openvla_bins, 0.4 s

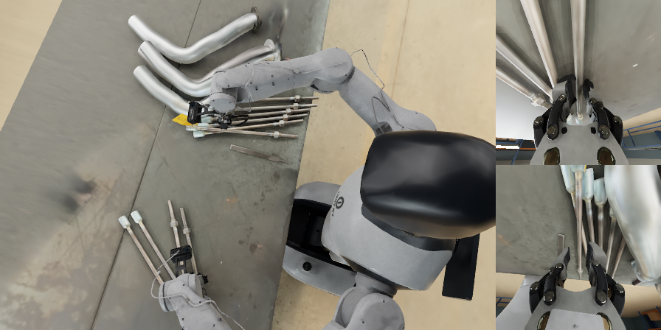R -83 -156 1045, -8 24 97, 7 -97 25, 31. L -178 403 999, 0 24 97, 96 -26 6, 13. Camera 1086, 1 -24 -97

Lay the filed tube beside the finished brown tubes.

129 130 136 128 127 128 64 128 128 128 128 128 128 71
